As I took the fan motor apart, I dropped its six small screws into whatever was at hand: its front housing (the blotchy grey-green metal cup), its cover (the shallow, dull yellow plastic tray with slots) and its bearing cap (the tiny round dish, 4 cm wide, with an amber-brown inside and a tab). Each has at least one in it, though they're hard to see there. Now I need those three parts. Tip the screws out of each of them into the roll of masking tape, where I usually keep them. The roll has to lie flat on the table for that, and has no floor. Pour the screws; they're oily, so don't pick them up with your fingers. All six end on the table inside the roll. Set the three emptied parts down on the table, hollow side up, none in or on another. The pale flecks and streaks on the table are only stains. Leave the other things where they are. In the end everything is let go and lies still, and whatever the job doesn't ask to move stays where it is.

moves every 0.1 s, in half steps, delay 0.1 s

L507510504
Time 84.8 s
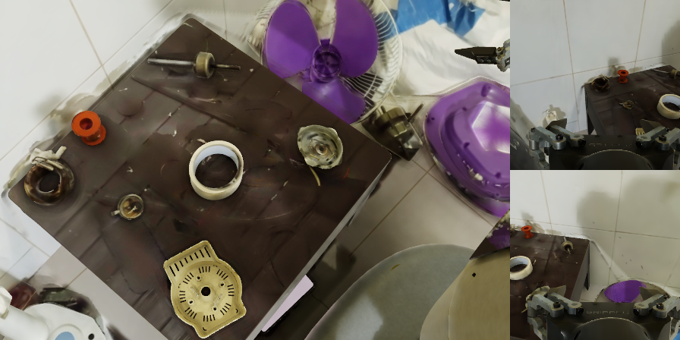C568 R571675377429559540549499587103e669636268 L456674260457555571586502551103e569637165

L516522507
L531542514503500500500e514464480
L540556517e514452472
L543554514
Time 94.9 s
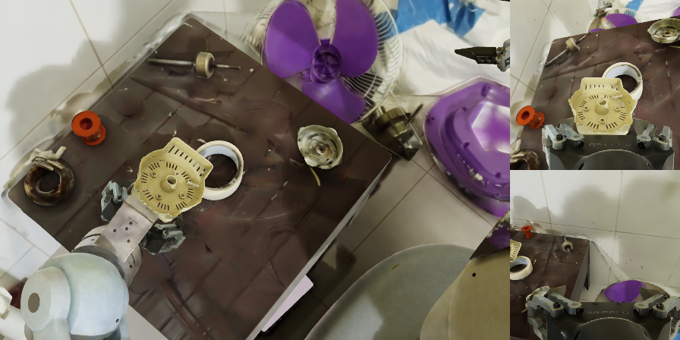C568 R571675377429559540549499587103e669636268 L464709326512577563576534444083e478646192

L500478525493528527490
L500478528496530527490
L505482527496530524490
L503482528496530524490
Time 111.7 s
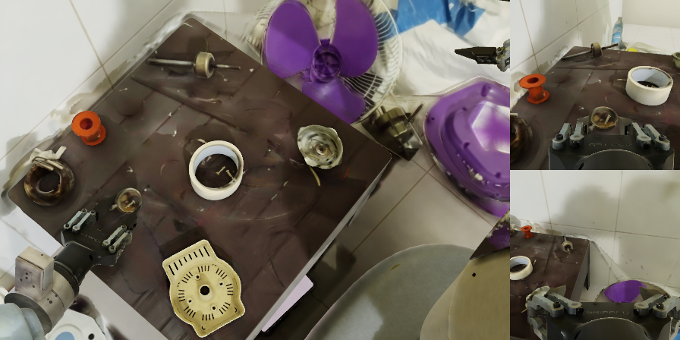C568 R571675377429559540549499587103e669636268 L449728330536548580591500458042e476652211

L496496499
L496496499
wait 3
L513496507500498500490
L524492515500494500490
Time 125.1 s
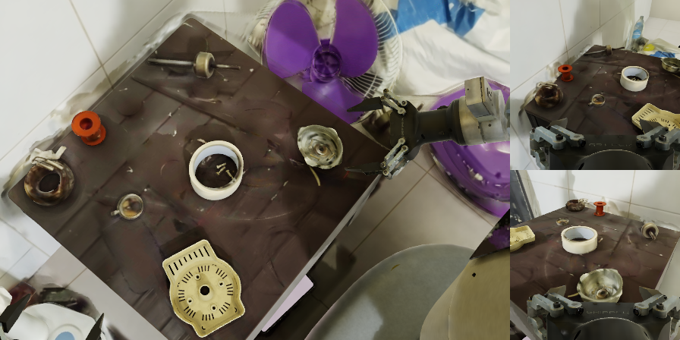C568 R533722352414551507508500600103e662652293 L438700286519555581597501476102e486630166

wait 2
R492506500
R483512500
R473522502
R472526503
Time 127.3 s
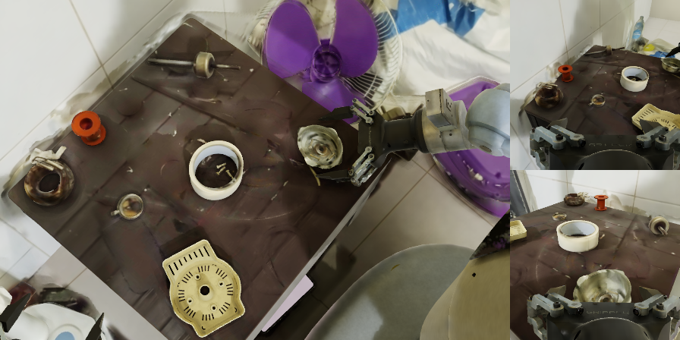C568 R522731353414551507508500600094e653659297 L438700286519555581597501476102e486630166

R500500500500500500469
R501502499500500500484
R501500499500500500484
R501502499500500500484
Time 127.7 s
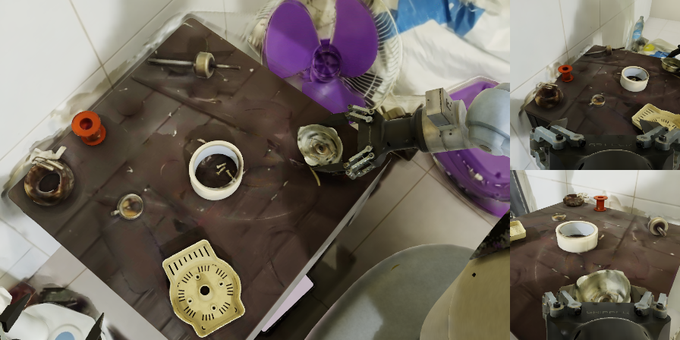C568 R522731353414551507508500600080e654659297 L438700286519555581597501476102e486630166

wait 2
R500486500
R500470500
R499458501
R497454503
R496470501
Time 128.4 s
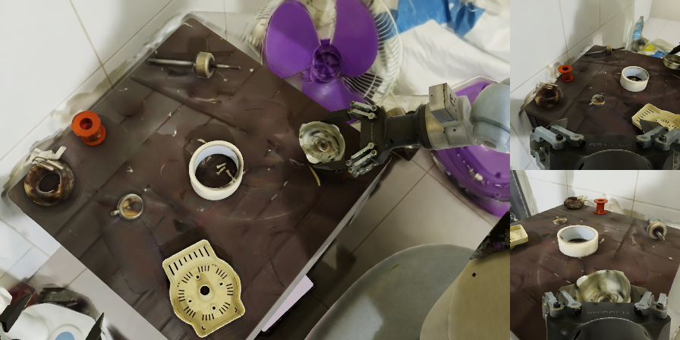C568 R522726352415551507508500600080e655658297 L438700286519555581597501476102e486630166

R497486503
R499494501
R499496501
R499496501
R499494501
R499496501
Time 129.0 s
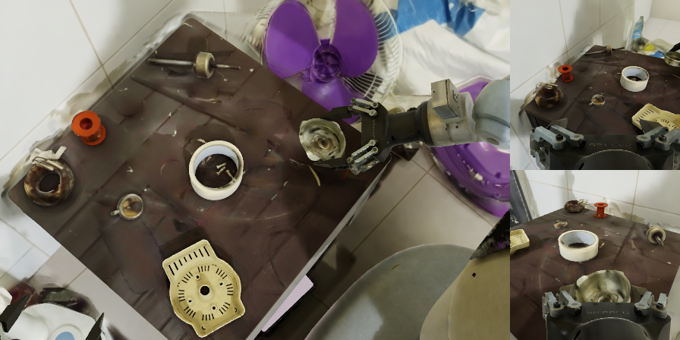C568 R522724352414551507508500600080e656657297 L438700286519555581597501477102e486630166

hold
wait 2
R486496500500494500490
R470494499500490500490
R448490499500484500490
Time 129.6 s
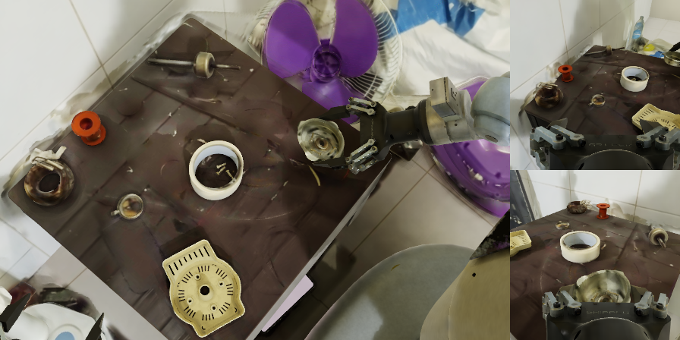C568 R519723352414551504504500600080e654658300 L438700286519555581597501477102e486630166

R433492494500476500490
R441490501501480501490
R442494502500482500490
R435496495501478499490
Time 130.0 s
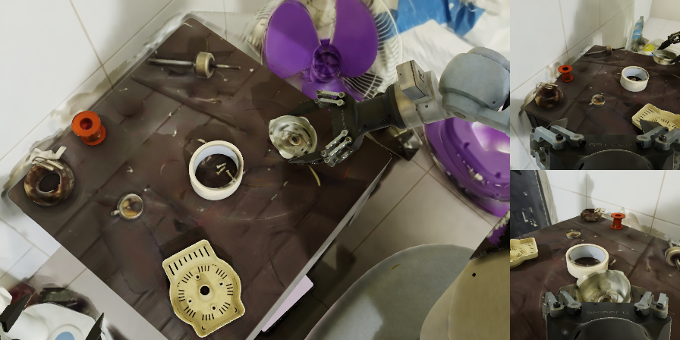C568 R508722351414551490489501599080e646663311 L438700286519555581597501477102e486630166

R425490499503476500490
R452494501500484500490
R452500501503484500490
R439504494506476500490
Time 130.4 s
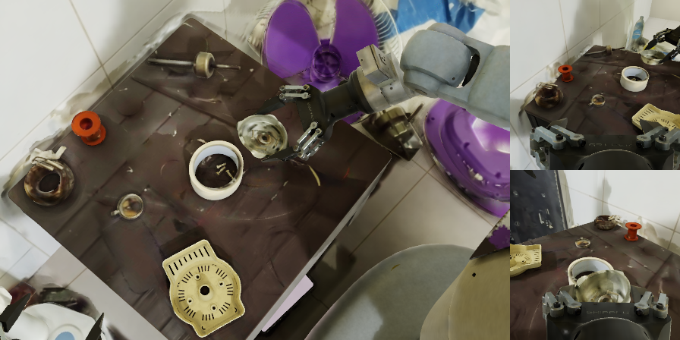C568 R496721350417551479475500597080e635665322 L438700286519555581597501477102e486630166

R438496498506478503490
R448500502511478503490
R452506498516472504490
R452500498521470507490
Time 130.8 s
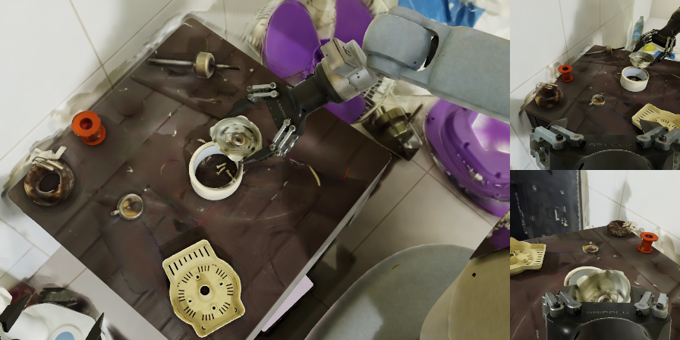C568 R485720349420550467457491590080e624666331 L438700286519555581597501477102e486630166

R459504502526472508490
R462506496526472508490
R463504498523472508490
R467502499524474510490
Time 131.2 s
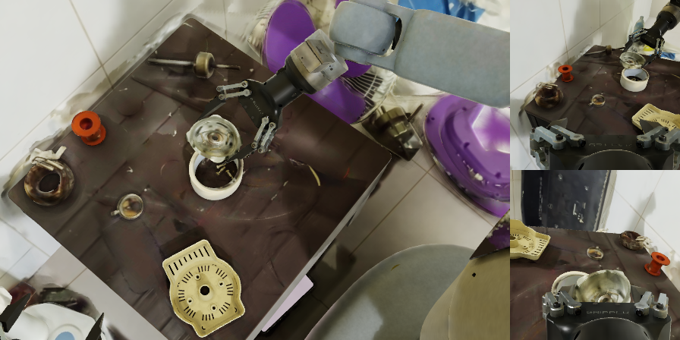C568 R477720348424552460441472576080e614664339 L438700286519555581597501477102e486630166

R472502500527478510490
R480502497528480511490
R487496496530482512490
R496496496531484514490
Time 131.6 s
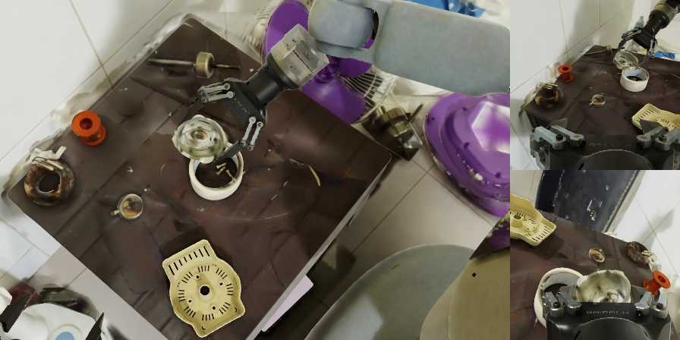C568 R474721348426554460434453558080e610663343 L438700286519555581597501477102e486630166

R499492493533484515490
R501494490533484515490
R503494489531484514490
R503494489530484515490
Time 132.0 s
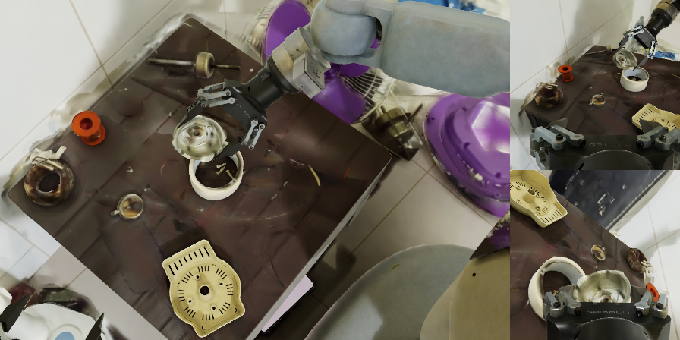C568 R474720348425556465434434536080e613662345 L438700286519555581597501477102e486630166

R500492489530482515490
R503496489531482514490
R501494490531484517490
R504496487531484517490
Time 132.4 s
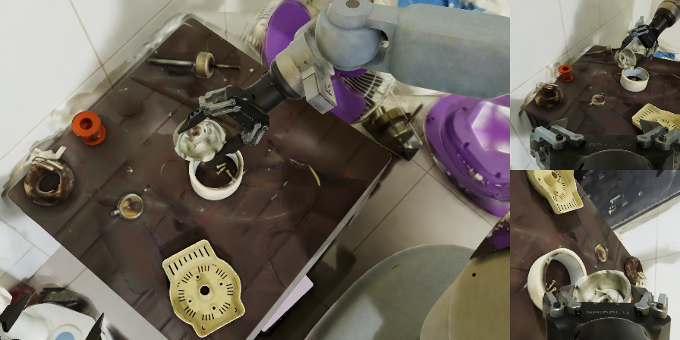C568 R474719347422555469440421511080e617660346 L438700286519555581597501477102e486630166

R506498486530484515490
R503496486530484515490e520482522
R504498487530484515490e520478528
R504500490533484515490
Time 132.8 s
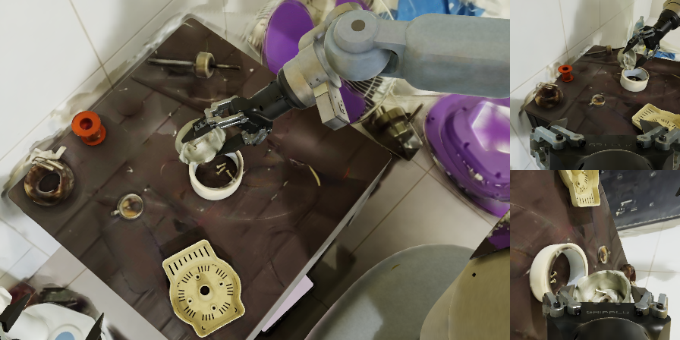C568 R476719345420553472449415486080e621658348 L438700286519555581597501477102e486630166

R503496491533484515490
R504498490531484514490
R506500489531486514490
R506500489531486514490e513484518
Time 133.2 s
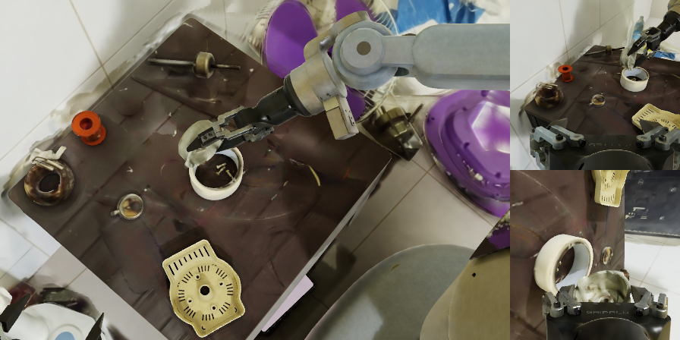C568 R476719345417551476461417460080e624655351 L438700286519555581597501477102e486630166

R506500489531486514490e513484518
R504500493533486515490
R503498491531486517490
R506502491530486518490
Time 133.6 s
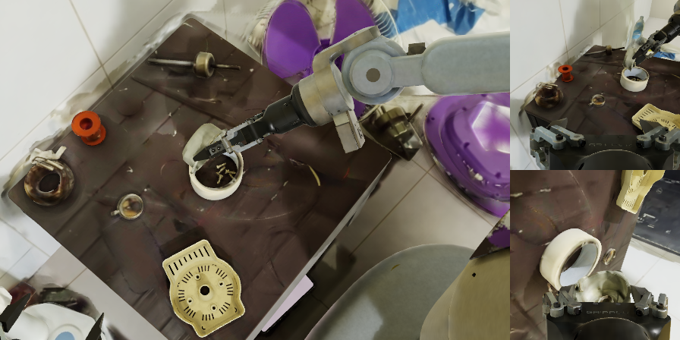C568 R477720344414547479474426438080e627653353 L438700286519555581597501477102e486630166

R507504493530488518490
R510510496528492517490
R508508494524492515490
R507508493516494513490
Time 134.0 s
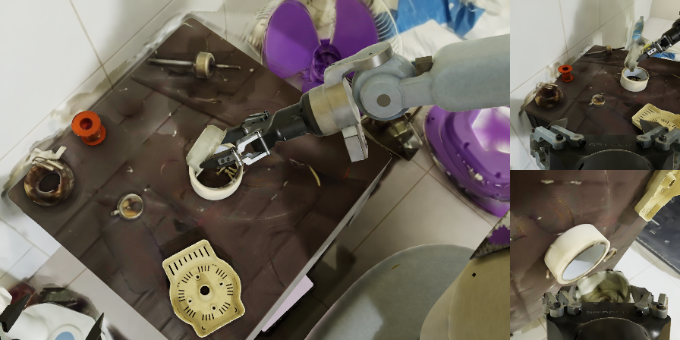C568 R478720343410539482489439422080e629652354 L438700286519555581597501477102e486630166

R504506499511496508490
R504506499506498503490
hold
hold
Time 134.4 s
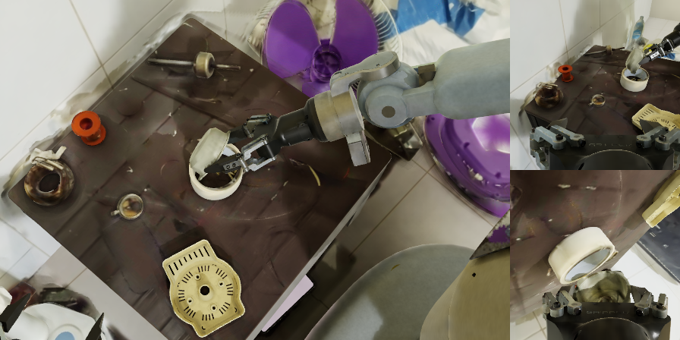C568 R479721344409537483492442419080e629652353 L438700286519555581597501477102e486630166

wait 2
R500484497484506499490
R500470497472512495490
R499474499453520491490
R497486500438526489490
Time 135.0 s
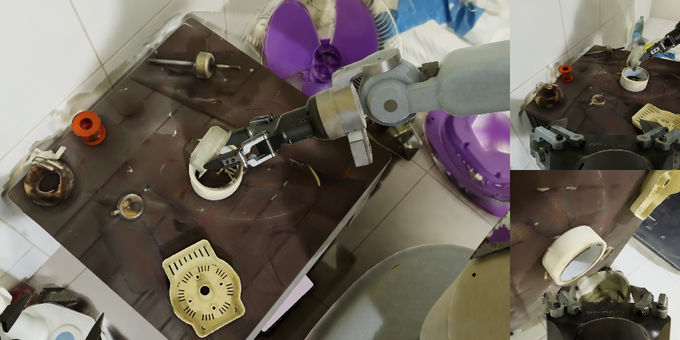C568 R479717343409537483482427434080e631653351 L438700286519555581597501477102e486630166

R499498499423532487490
R499500501411538483490
R500500503406540481490
R500500503408540483490
